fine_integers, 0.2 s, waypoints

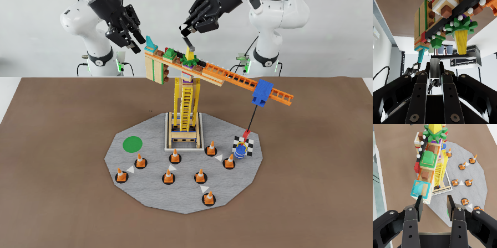R 413 -150 400, 14 53 -83, 96 -27 -1, 42. L 413 -17 452, 16 -77 -62, 98 19 1, 17. Camera 1055 -45 890, -59 4 -81, 3 100 3
41329,-14989,39995,-21610,-16371,-6466,4209,41262,-1659,45165,14923,18109,-7131,1687

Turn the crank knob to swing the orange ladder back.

41331,-14988,39996,-21623,-16362,-6451,4209,41978,-3149,45053,14715,18175,-7308,624
